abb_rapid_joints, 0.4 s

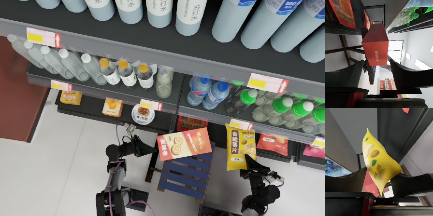R joints -30 67 19 23 -39 77, 318 -284 149, 93 18 -33, -33 -1 -94, 70. L joints 21 81 20 60 81 -85, 262 163 200, 49 -87 -1, -5 -3 100, 87. Camera 218 113 1262, 23 5 -97, 22 -97 0
T_ROB_R: MoveAbsJ [-30.5,67.1,19.4,22.8,-38.5,76.7], vmax, fine, tool0;
T_ROB_R: g_MoveTo 69.8;
T_ROB_L: MoveAbsJ [20.6,81.2,19.8,60.1,81.2,-85.4], vmax, fine, tool0;
T_ROB_L: g_MoveTo 86.6;

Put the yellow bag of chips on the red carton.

T_ROB_R: MoveAbsJ [-34.5,52.0,30.6,-4.9,-48.7,69.4], vmax, fine, tool0;
T_ROB_R: g_MoveTo 58.5;
T_ROB_L: MoveAbsJ [27.1,85.1,18.3,56.9,79.9,-62.5], vmax, fine, tool0;
T_ROB_L: g_MoveTo 86.7;
